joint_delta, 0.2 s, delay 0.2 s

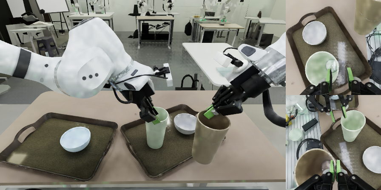R joints 39 -65 -24 -161 13 117 -55, 266 -232 238, 4 61 -79, 98 -18 -9, 7. L joints -59 -15 4 -137 -20 150 49, 304 -73 191, 11 -48 -87, -99 -6 -9, 34. Camera -107 -29 545, 84 -1 -54, -1 -100 0

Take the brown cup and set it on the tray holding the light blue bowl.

R547551546504542568530493 L449372515461446429581501
